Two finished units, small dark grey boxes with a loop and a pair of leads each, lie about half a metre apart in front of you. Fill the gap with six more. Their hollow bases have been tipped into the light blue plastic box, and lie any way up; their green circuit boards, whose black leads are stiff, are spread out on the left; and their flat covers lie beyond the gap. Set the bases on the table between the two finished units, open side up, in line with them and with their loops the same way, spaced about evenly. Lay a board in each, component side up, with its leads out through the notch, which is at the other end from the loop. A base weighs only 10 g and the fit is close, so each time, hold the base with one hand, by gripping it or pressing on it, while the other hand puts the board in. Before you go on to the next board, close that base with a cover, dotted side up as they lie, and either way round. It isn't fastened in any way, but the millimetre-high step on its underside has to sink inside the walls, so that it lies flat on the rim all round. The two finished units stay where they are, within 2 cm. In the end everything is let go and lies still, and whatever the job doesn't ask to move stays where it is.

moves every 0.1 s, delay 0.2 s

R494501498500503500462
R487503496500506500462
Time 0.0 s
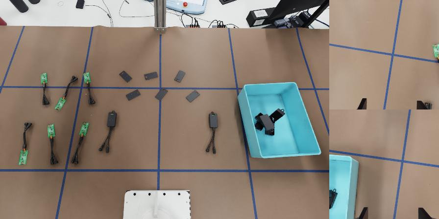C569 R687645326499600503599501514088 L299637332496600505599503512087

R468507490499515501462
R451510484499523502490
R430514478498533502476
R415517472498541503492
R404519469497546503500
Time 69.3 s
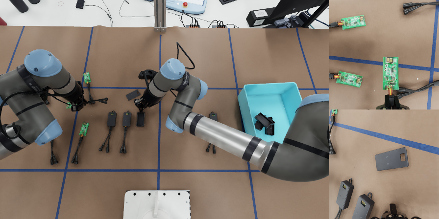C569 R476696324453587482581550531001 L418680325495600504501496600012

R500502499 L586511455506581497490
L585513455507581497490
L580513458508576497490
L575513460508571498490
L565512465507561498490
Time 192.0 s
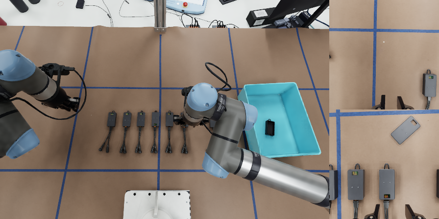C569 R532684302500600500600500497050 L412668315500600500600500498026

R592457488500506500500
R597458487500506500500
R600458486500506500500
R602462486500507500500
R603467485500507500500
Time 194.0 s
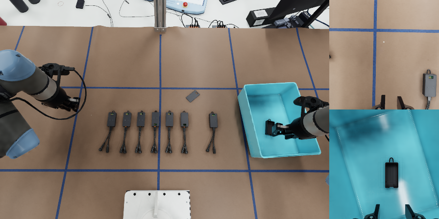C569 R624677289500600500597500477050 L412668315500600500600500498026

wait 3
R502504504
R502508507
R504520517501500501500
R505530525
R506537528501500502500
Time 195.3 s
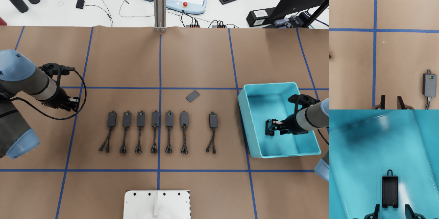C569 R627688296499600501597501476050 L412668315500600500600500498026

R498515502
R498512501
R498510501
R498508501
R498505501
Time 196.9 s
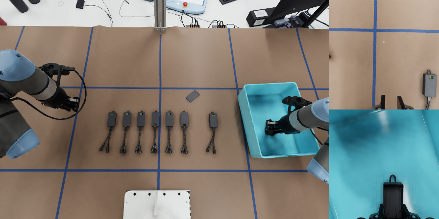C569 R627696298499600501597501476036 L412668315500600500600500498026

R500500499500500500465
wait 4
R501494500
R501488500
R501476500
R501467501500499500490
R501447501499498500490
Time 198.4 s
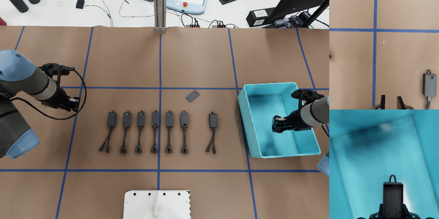C569 R626679298499600501598501479036 L412668315500600500600500498026

R417452509500492499490
R412465510500492499490
R419476508500493499490
R428483508500494500490
R444488506500496500490
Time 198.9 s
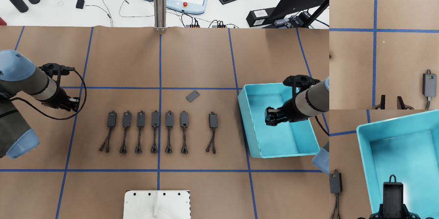C569 R606661300499600501599501487036 L412668315500600500600500498026

R458491505
R473494503
R484496502
R492498501
R496499501
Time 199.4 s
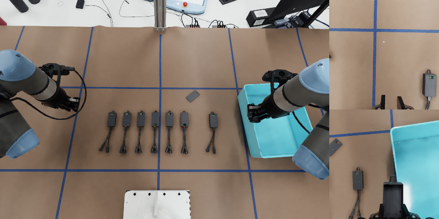C569 R590657302500600500600500492036 L412668315500600500600500498026

hold
hold
hold
hold
hold
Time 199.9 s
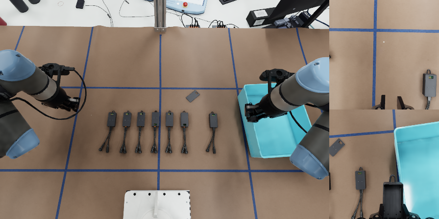C569 R588657302500600501600500492036 L412668315500600500600500498026

R496503501499499500490 L495501504500499500500
R491506501 L490501508500498500500
R476515503498498500490 L474503520502496501500
R463524503497498500490 L459504530503494501500
R446535505497497500490 L442507542505491501500
R433544507497497500490 L428509552506489501500
R423550508497497500490 L419513558507487501500
R416554508497497500490 L414517562507486501500
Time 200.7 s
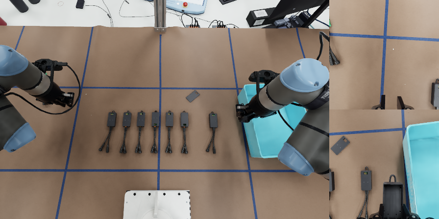C569 R580662304500600498600500494036 L403668321499600503600501503026

R416554508497498500490 L412523563507486501500
R417552508497498501490 L412528562507486501500
R431551506497498501490 L416531559507487501500
R444550505 L422532555507488501500
R462547503 L433529547506490501500
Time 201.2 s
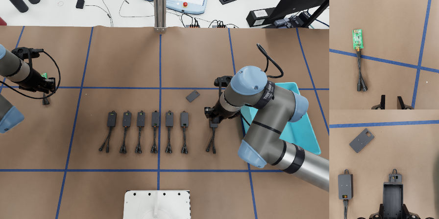C569 R557677307500600495600500496036 L378674340497600510599501517026

R477544501 L443526541506491501500
R487536500 L457520531504493500500
R494530499 L468515523503495500500
R497522499 L480509515502497500500
R498516499 L488505509
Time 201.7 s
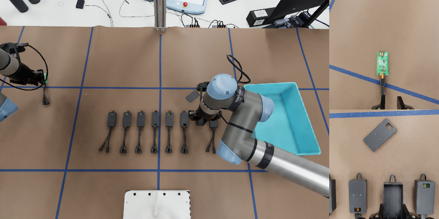C569 R546691308499600494600501497036 L359683354495599515596500527026

R499510500 L494502505
R499506500 L497501503
R499504500 L499500502
R499502499
hold
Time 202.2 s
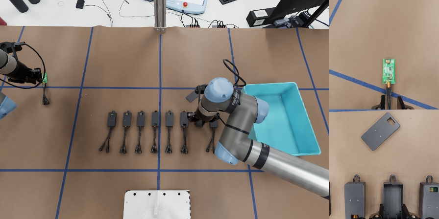C569 R545696308499600494600501497036 L355685356495599516596500529026

hold
hold
R499500500500500500514 L500505501
R500500500500500500513 L499511500
R500500500500500500513 L499522500
R500500500500500500513 L499532499
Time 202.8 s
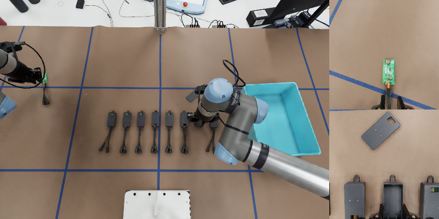C569 R545696308499600494600501497036 L355685357495598517596500529026

R500500500500500500510 L500534498
L500532498
R500496500 L501526498
R500491500 L501520498
R500480500 L501513499
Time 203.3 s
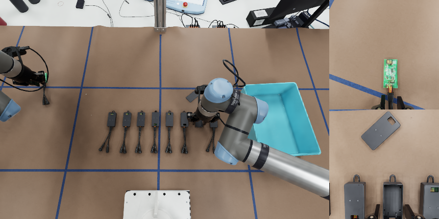C569 R545696308499600494600501497049 L355692357495598517596500529026

R500469500 L501508499
R501465504503500499500 L501505499
R502464507505500499500 L502503498
R502470509506500499500 L502503498
R503476509506500499500 L501502498
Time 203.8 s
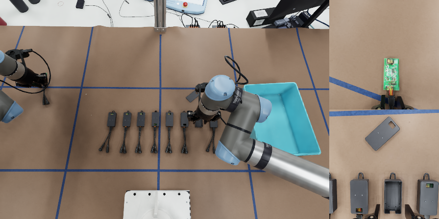C569 R545690308499600494600501498049 L354696357495598517596500529026

R503484507504500499500 L501501499
R502490505503500499500
R502495504
R502497503
R501498502
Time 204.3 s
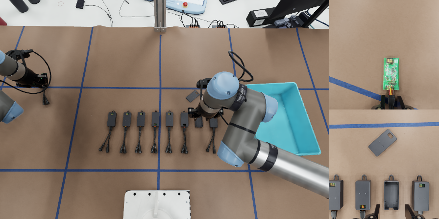C569 R545683309500600499600500498049 L355696357495598517596500529026

R501499501
hold
hold
R501500503500498503460 L501500499500500500474
R500502506499496506460 L500500499500500500474
R500505513498491513460 L500500500500500500474
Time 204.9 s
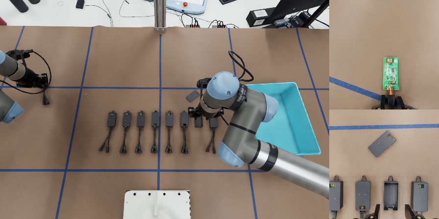C569 R545683310500600500600500498049 L355696357495598517596500529026

R500509519496487519490
R499512525495483525467 L500500500500500500488
R499514528495479529482 L500500500500500500488
R499514530495478532492 L500493500500500500488
R500514530495477533492 L500486500
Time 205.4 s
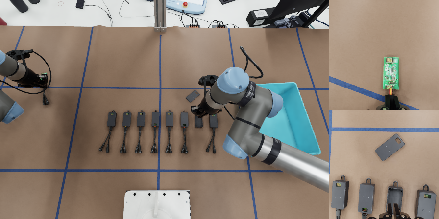C569 R544685314486599497599514507008 L355697357495599516596500529012

R501517526495480528500 L503468499
R501521521496483524500 L504452499
R502522514497488516500 L528453491500501500490
R502522509498492510500 L553459484500502500490
R502518505499496505500 L576471476500504500490
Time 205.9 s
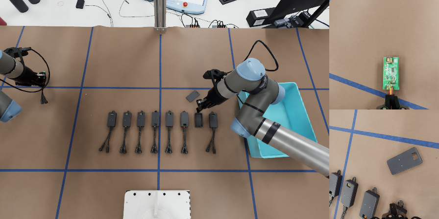C569 R544691322458590486586544526000 L356691356495599516596500529012

R501514503500498503500 L593481471500505500490
R501510502 L602488467501505500490
R500507501 L608491466501506500490
R500505500 L610493466501506500490
R500503500 L611493465500506500490
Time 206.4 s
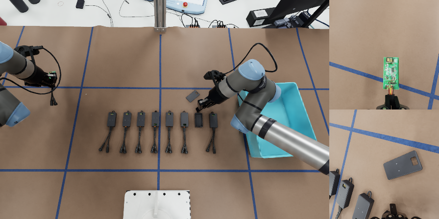C569 R544696324453587483582550529000 L378682349495599516597500525012

R500502500 L611494465500506499490
L612494465500506499490
L612495465500505499490
L612495465500505500490
L612497465500505500490
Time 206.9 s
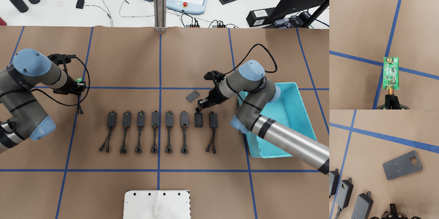C569 R544696324453586483581550530000 L411681338497599517598500519012

L612498465500506500490
L612500465500506500490
L612501465501506500490
L611504466501506500490
L611506466501506500490
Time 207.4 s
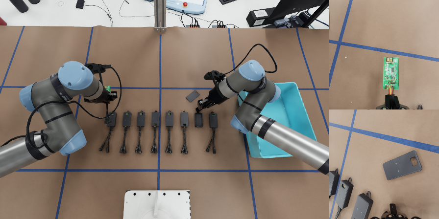C569 R544696324453586483581550530000 L445680328498599516599500513012

L611507466500506500490
L611508466500505500490
L611509465500505500490
L611509465500505500490
L611510465500506500490
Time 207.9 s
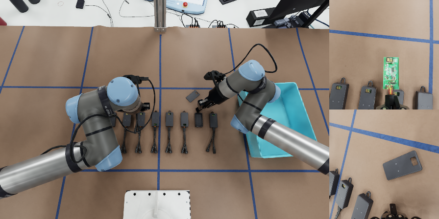C569 R544696324453586483581550530000 L478682317499599517600500507012

L611510466500506500490
L606509467500506500490
L601508469500505500490
L588507473501504500490
L576506477501504500490
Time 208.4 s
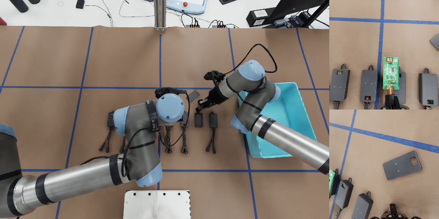C569 R544696324453586483581550530000 L510685306500599517600500501012

L558504483
L543503488
L528501493
L517500496
L509500498
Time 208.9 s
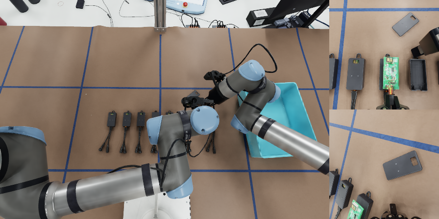C569 R544696324453586483581550530000 L531687299500599517600501497012

L505500500
L503500500
L502500501
hold
hold
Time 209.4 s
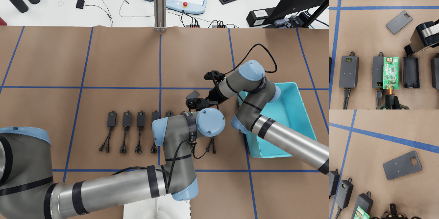C569 R544696324453586483581550530000 L535688298500598517600501496012

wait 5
L503500501500500498490
L508500501500500495490
L518501502501500490490
L527502503501500485490
L530504503502500483490
L532504503502500483490
L524506502502500487490
